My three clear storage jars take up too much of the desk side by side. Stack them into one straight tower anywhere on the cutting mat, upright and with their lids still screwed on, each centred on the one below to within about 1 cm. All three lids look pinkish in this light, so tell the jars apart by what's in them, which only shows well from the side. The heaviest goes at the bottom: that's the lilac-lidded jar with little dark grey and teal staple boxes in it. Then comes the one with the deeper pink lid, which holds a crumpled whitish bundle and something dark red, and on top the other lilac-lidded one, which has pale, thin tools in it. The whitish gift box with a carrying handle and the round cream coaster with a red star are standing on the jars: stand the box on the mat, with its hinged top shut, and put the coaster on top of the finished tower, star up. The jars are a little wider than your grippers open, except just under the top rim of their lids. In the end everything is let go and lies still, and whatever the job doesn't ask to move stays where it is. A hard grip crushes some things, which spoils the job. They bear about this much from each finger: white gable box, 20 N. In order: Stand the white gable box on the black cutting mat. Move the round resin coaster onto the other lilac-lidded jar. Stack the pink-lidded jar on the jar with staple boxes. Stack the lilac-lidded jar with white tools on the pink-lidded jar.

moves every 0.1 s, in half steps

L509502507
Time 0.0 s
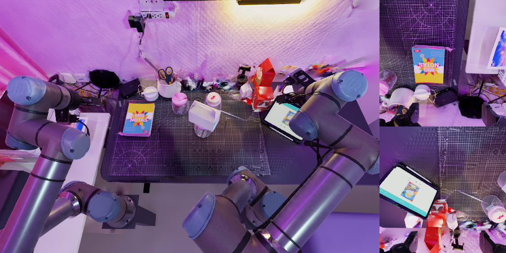C562 R599670366503588548400501504087 L393671369501587549400500502087

L538506528500506500500
L587512555500512498500
L647522585500520498500
L711532604501526496500
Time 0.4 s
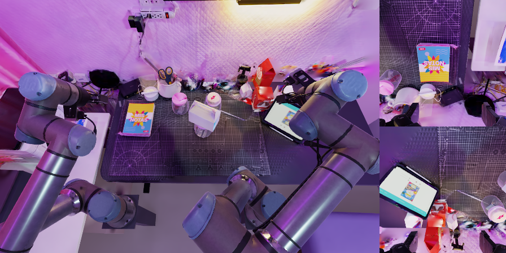C562 R599670366503588548400501504087 L402672375503588548400500506087

L683528586501522496500
L732538585501526496500
L782550573501530496500
L737542554501526496500
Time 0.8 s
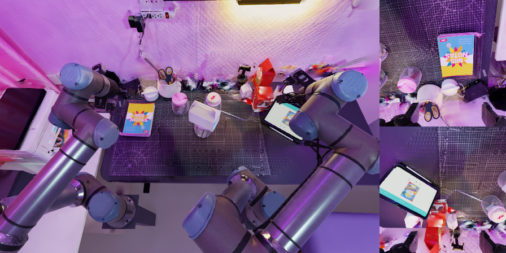C562 R599670366503588548400501504087 L429677386510587548402502517087

L788556537501530496500
L718544518501522496500
L767558498501526496500
L704546490501520496500
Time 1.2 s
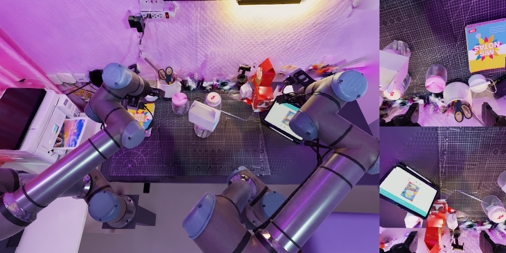C562 R599670366503588548400501504087 L456682389515587546404503527087

L756560465501526496500
L695548468501520496500
L737562442501524496500
L757572417499526496500
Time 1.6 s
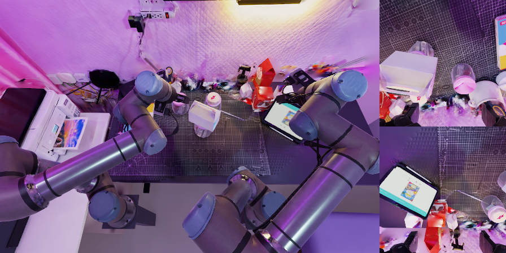C562 R599670366503588548400501504087 L483689386521587545407504536087

L709558426501520496500
L710562410501522496500
L683556410501520496500
L649548421500516498500
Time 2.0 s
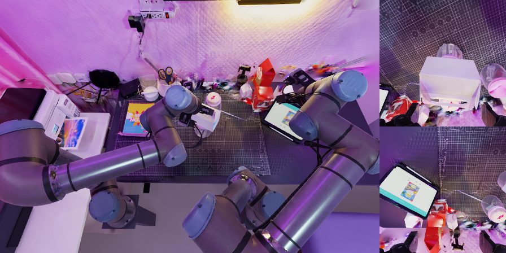C562 R599670366503588548400501504087 L512698375527587542411506545087

L604534443500512498500
L564520463500506498500
L533510481
L518504490
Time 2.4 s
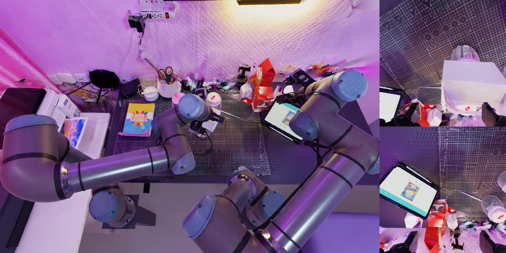C562 R599670366503588548400501504087 L522701369529586541413506549087

L509500495
L504500499
hold
hold
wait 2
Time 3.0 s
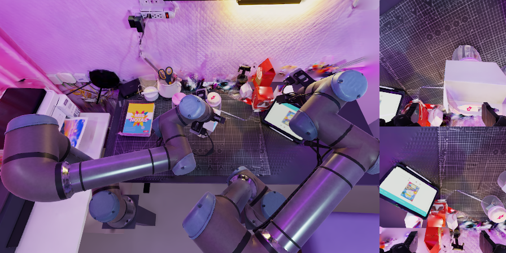C562 R599670366503588548400501504087 L522701369529586541413506549087

L503506505500500500460
L507514509500500500460
L510522514500502500460
L514528516
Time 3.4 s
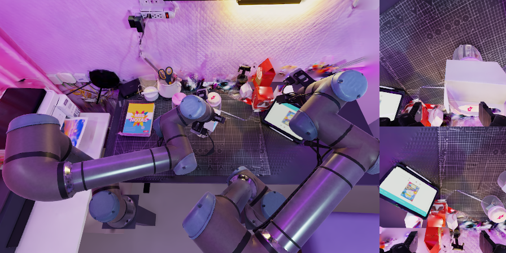C562 R599670366503588548400501504087 L523702370530586541413507549073

L513532518500502502460
L513536518500502502460
L511536518500502502468
L511536518500502500472
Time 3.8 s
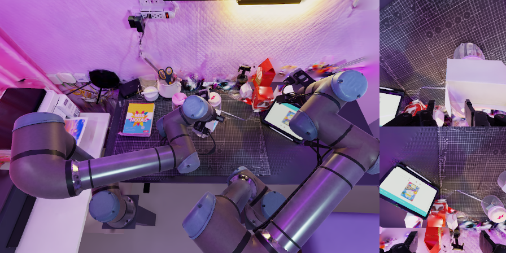C562 R599670366503588548400501504087 L525706372530586541413506549039

L511536518500502500475
L511538518498502500485
L511538518
L511538518
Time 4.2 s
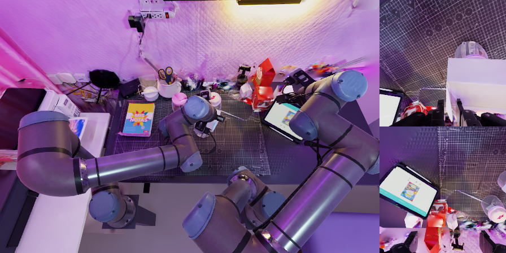C562 R599670366503588548400501504087 L527710374530586541414507550019

L510538518
L510536516
L506530513
L504528511
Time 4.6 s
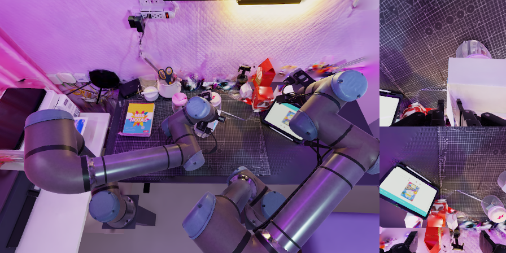C562 R599670366503588548400501504087 L529714376530586540414507550019

L504524511
L503522509
L503518509
L501516506
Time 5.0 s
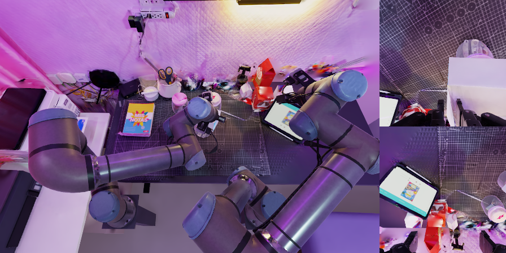C562 R599670366503588548400501504087 L529716377530586540414507550019

L499512504
L497510504500500502491
L498506502500500502491
L498504502500500502484
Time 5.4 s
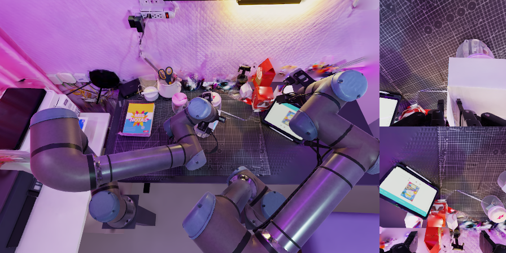C562 R599670366503588548400501504087 L530717377530586540414507550017

L498504502500500500484
L498502502500500500488
L498502502500500500493
hold
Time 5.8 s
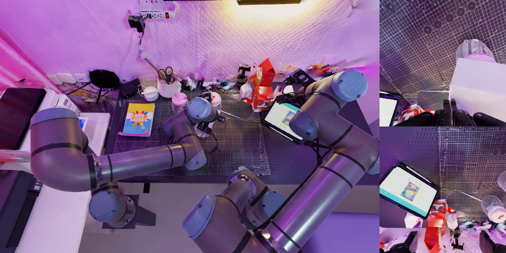C562 R599670366503588548400501504087 L529717377530586540414507550003

hold
L498496500
L500492498
L500480498
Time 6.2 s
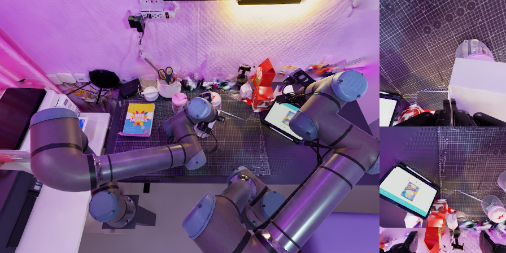C562 R599670366503588548400501504087 L529717378530587540414507550003

L500470498
L502460500
L502456500
L502464500
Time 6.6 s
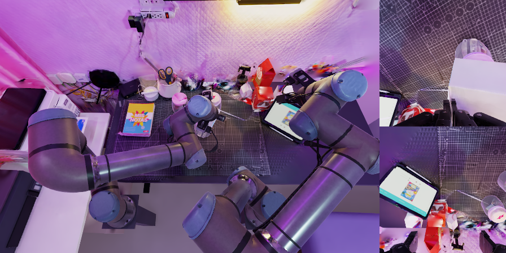C562 R599670366503588548400501504087 L529714377530587540414506550004

L500474500
L500482500
L500488500
L500490498
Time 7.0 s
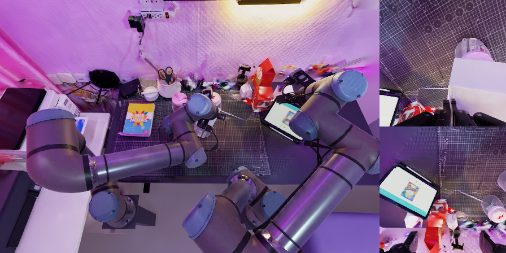C562 R599670366503588548400501504087 L529712378530587540414506550004

L502492498
L502494498
L502496500
hold
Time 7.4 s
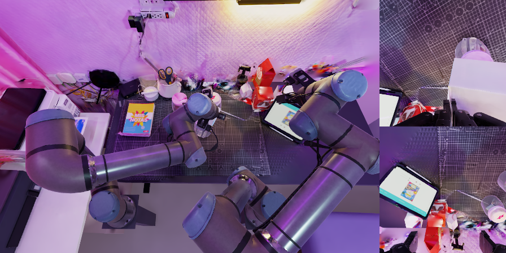C562 R599670366503588548400501504087 L529711378530587540414507550004

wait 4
L510502500
L520502501
L532502503
L538502502
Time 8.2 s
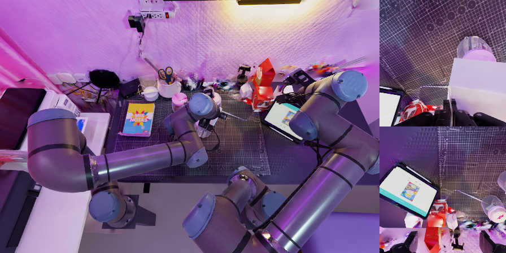C562 R599670366503588548400501504087 L531711378530586540414507550004

L540502502
L542502502
L542502504
L544504505
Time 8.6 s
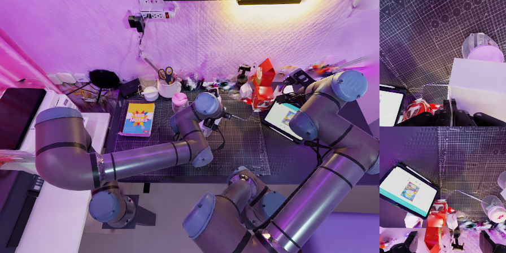C562 R599670366503588548400501504087 L536711378530586540414507550004

L544504505
L544504503
L544504503
L544504503
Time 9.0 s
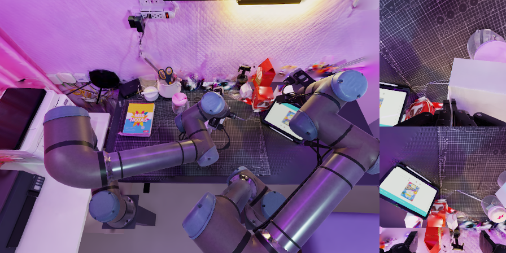C562 R599670366503588548400501504087 L542711378530586540414507550004

L544504503
L544502505
L544502505
L542502504
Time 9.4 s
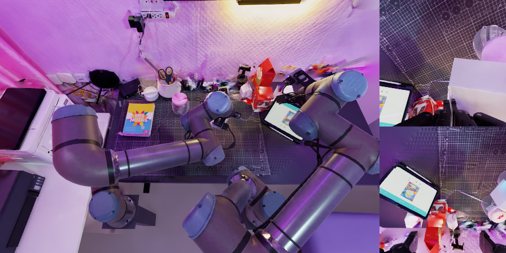C562 R599670366503588548400501504087 L547711379530586540414507550004

L542504504
L542504502
L544504503
L544504503
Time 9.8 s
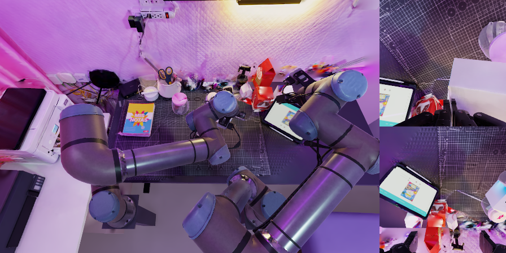C562 R599670366503588548400501504087 L552711379530586540414507550004

L544504503
L544504503
L544504505
L544504505
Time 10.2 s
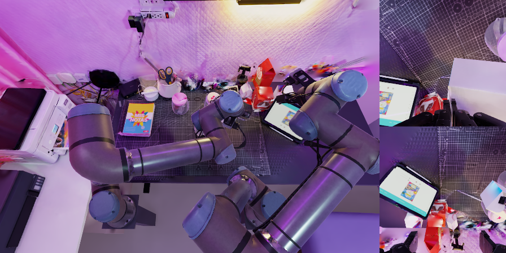C562 R599670366503588548400501504087 L557711379530586540414507550004

L544504505
L544506505
L542508502
L542510502
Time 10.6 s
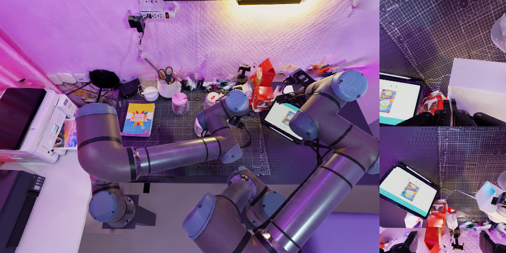C562 R599670366503588548400501504087 L563711380530586540414507550004

L540516502
L540518502
L538524504
L536528503
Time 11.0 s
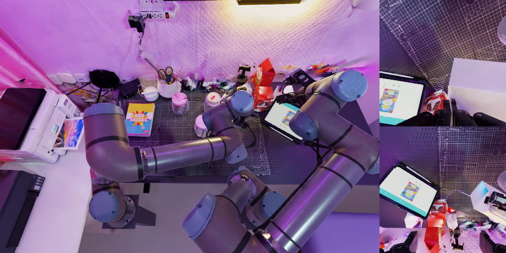C562 R599670366503588548400501504087 L568713380530586540414507550004

L532532503
L530534502
L526538502
L522540501
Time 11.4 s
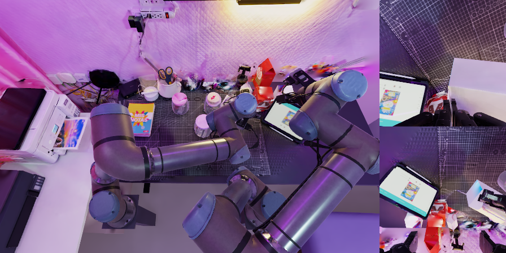C562 R599670366503588548400501504087 L571716380530587540414507550004

L520542501
L518542503
L518544503
L516544502
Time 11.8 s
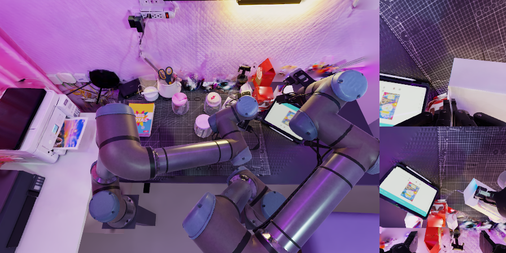C562 R599670366503588548400501504087 L573721381530586540414507550004

L516546500
L516546500
L514546500
L514548500
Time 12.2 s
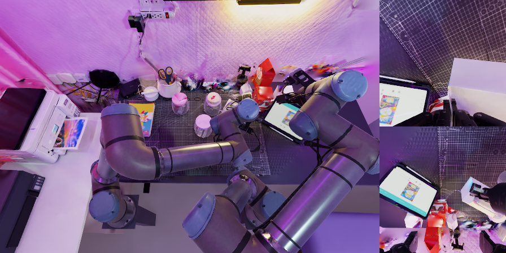C562 R599670366503588548400501504087 L576726381530586540414507550004

L514548502
L514548502
L514548502
L512548500
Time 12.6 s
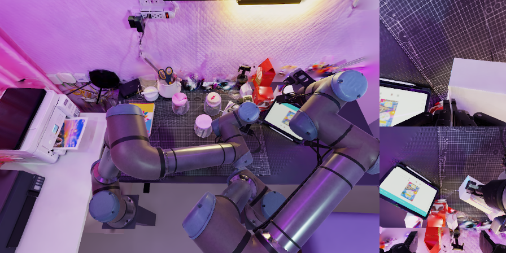C562 R599670366503588548400501504087 L577730381530586540414507550004

L512548500
L510548500
L510548501
L508548501
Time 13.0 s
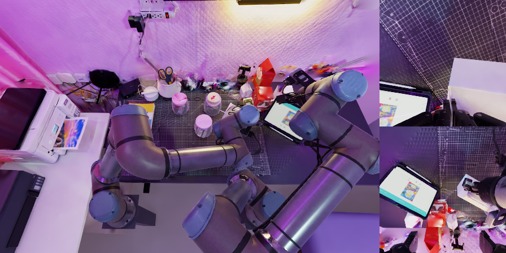C562 R599670366503588548400501504087 L579736381530586540414507550004

L506548501
L504548501
L502546500
L500542500
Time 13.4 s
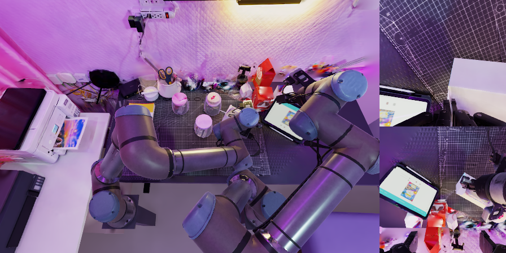C562 R599670366503588548400501504087 L580741381530586540414507550004

L500534500
L498528500
L498522500
L498518500
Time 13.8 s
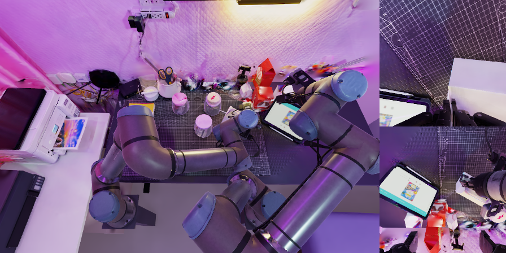C562 R599670366503588548400501504087 L580744381530586540414507550004

L498514500
L498510500
L498508500500500502516
L498506500500500502516
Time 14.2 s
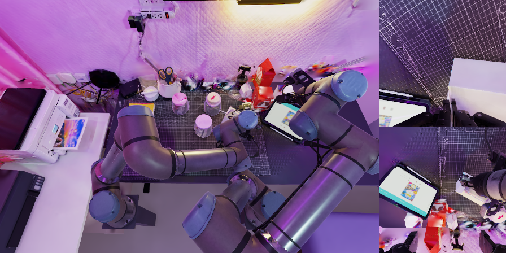C562 R599670366503588548400501504087 L580745381530586540414507550004

L498506500500500502532
L498506500500500500532
L497492495500500500540
L493480491500500500540
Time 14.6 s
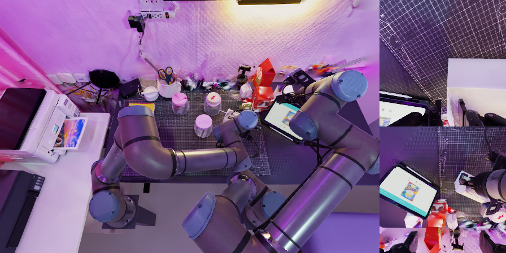C562 R599670366503588548400501504087 L579745381530587540414506550031

L490468486500500500540
L492466487500500500540
L490462486500500498540
L490460486500500498533
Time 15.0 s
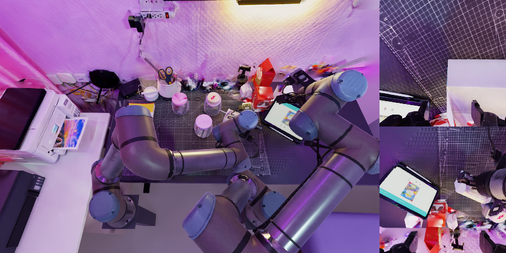C562 R599670366503588548400501504087 L578742379529587540414506550066

L490454486500500498524
L492462489500500498517
L493458491500500500509
L495456493
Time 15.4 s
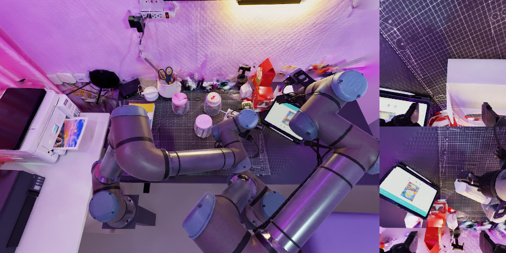C562 R599670366503588548400501504087 L577738378530587540414506550087

L495452493
L499456496
L499454496
L500452498
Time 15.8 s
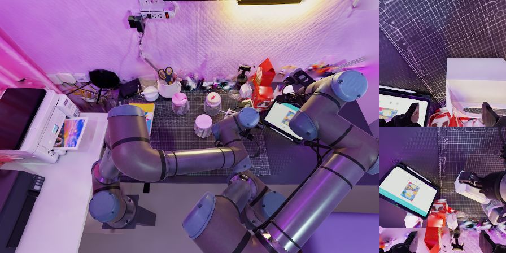C562 R599670366503588548400501504087 L577734377529587540414506550087

L500448498
L500454498
L500464498
L500476500
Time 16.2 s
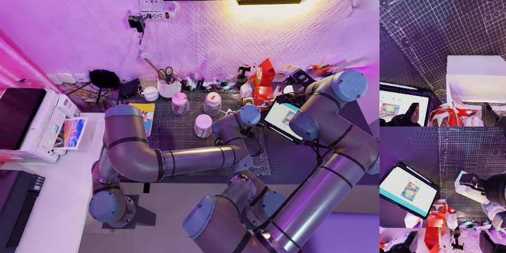C562 R599670366503588548400501504087 L576730377529587540414506550087

L500482500
L502486500
L502490500
L502494500
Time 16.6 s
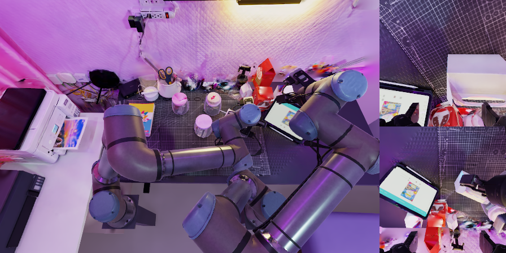C562 R599670366503588548400501504087 L576728377529587540414506550087

hold
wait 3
L497502504500502498500
L491504517501504494500
L481506536501508490500
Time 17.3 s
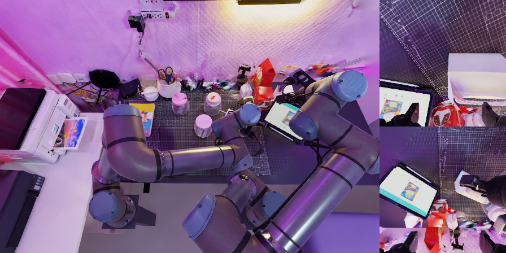C562 R599670366503588548400501504087 L577728377530586540414507551087

L463508559504512484500
L447506581507518479500
L429502599512524473500
L409496610517528468500
